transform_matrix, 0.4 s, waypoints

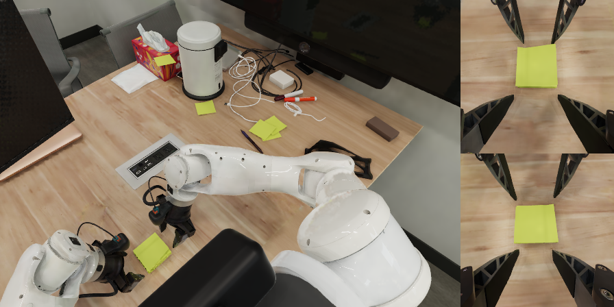R 379 -110 30, 0 41 -91, 100 0 0, 57. L 381 18 29, 0 -40 -92, -100 0 0, 78. Camera 9 12 815, 46 -44 -77, -69 -73 0
right matrix: 0.004 1.000 -0.003 0.379 0.914 -0.002 0.405 -0.110 0.405 -0.004 -0.914 0.030; gripper: 0.057
left matrix: 0.003 -1.000 0.004 0.381 -0.915 -0.005 -0.403 0.018 0.403 -0.003 -0.915 0.029; gripper: 0.078

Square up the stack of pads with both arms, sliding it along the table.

right matrix: 0.004 1.000 -0.003 0.380 0.921 -0.003 0.390 -0.099 0.390 -0.004 -0.921 0.021; gripper: 0.055
left matrix: 0.003 -1.000 0.005 0.381 -0.921 -0.005 -0.390 0.006 0.390 -0.003 -0.921 0.018; gripper: 0.056
